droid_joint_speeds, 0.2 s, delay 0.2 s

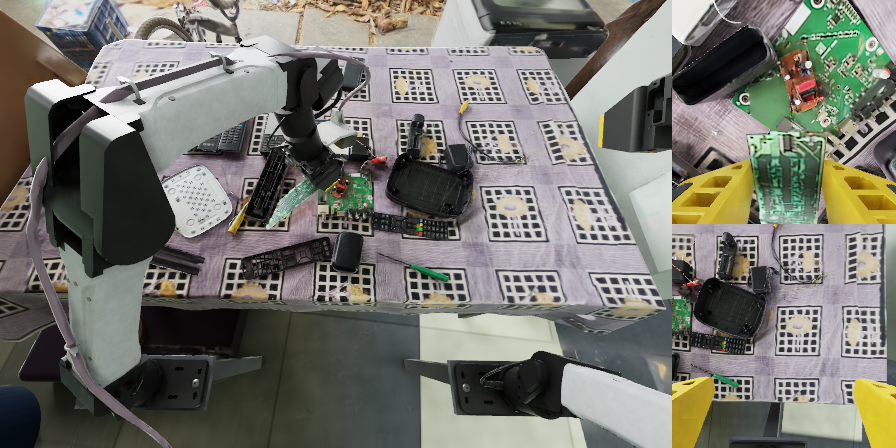R joints -14 77 97 -83 -6 -12, 275 -358 309, 46 0 -89, 0 -100 0, 94. L joints -33 133 115 -69 10 14, 378 35 67, -3 -17 -99, -73 -67 14, 41. Camera 54 -5 542, 42 0 -91, 2 -100 0

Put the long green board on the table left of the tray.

[0.00, 0.00, 0.00, 0.00, 0.00, 0.00, 0.00, 0.28, -0.22, -0.32, 0.04, -0.04, 0.10, 1.00]
